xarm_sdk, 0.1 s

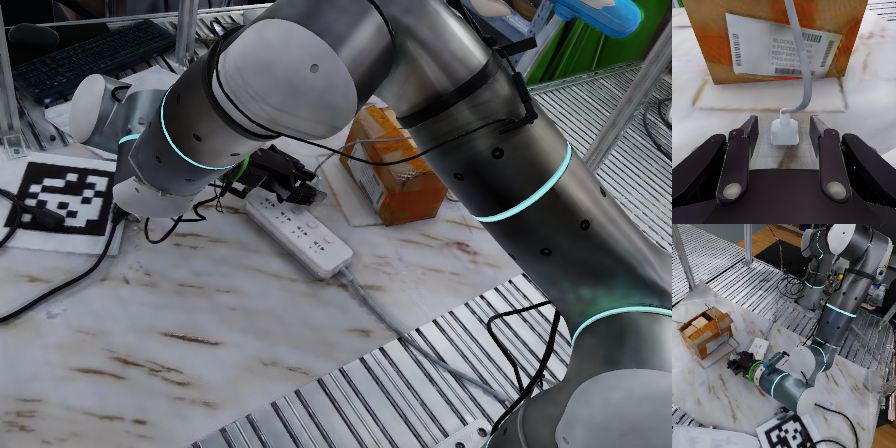R 605 -122 35, -18 -87 -47, -98 20 -1, 47. Camera -21 472 794, 49 -53 -70, -55 -81 23
arm.set_servo_cartesian([605.0, -121.9, 34.5, -179.3, -62.2, -102.2])
arm.set_gripper_position(423)

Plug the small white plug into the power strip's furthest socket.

arm.set_servo_cartesian([604.9, -122.1, 34.8, -179.4, -62.3, -101.9])
arm.set_gripper_position(385)
